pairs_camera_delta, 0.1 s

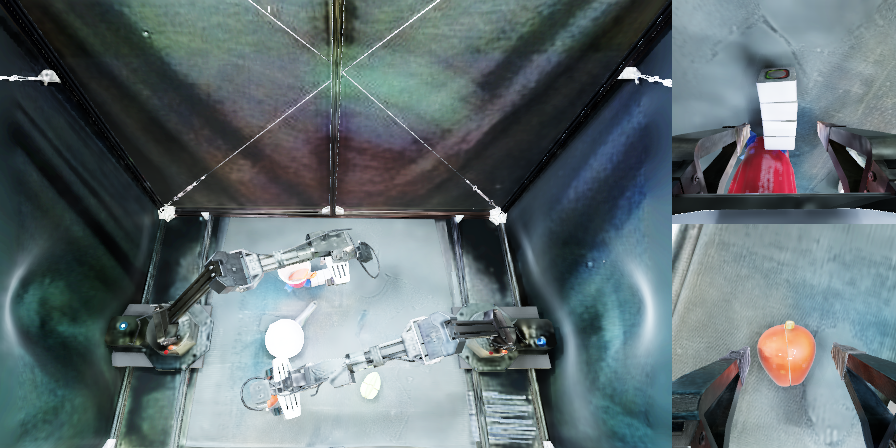R -185 479 1081, -60 50 62, -28 -86 42, 64. L -30 156 1233, -23 49 84, 27 86 -43, 64. Camera 1235, 2 -45 -89

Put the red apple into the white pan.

R: position x=-1 y=+13 z=+18 rotation rx=+0.1 ry=+1.3 rz=-0.7
